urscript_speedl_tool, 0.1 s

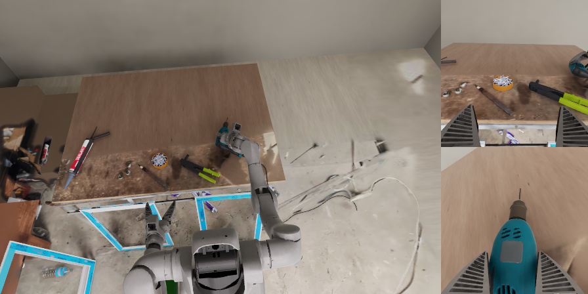R -8 1355 932, -26 72 64, 90 42 -11, 71. L -308 1230 455, -7 39 92, 100 -1 8, 119. Camera 1418, -2 85 53, 100 2 0

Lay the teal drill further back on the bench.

speedl(in_tool([0.006, 0.000, -0.002, 0.00, 0.00, 0.00]), a=5) # right
rq_move(193) # right
speedl(in_tool([0.000, 0.000, 0.000, 0.00, 0.00, 0.00]), a=5) # left
rq_move(2) # left
